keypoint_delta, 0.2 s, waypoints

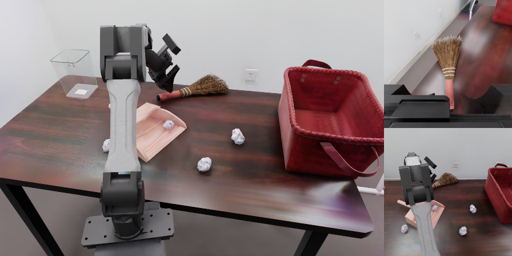R -98 484 888, 58 71 39, 41 16 -90, 68. Camera 550, 0 62 79, 100 0 0

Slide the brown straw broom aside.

R503502498504501494499499502
